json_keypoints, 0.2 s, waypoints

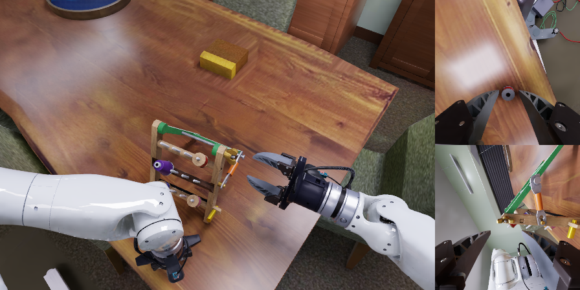R 449 34 224, 16 99 1, -28 6 -96, 57. L 253 175 15, -1 0 -100, -63 78 1, 35. Camera 84 6 804, 56 18 -81, 30 -95 0
{"right": {"points": [429.0, -83.9, 222.7, 459.5, 32.2, 261.1, 438.0, 36.8, 187.4]}, "left": {"points": [254.4, 174.7, 135.3, 235.7, 196.5, 15.6, 270.1, 154.0, 15.0]}}

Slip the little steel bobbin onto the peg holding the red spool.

{"right": {"points": [429.0, -83.6, 222.8, 460.0, 32.5, 261.7, 437.3, 37.1, 186.7]}, "left": {"points": [255.8, 174.5, 134.9, 237.8, 195.6, 15.0, 272.1, 153.2, 14.8]}}
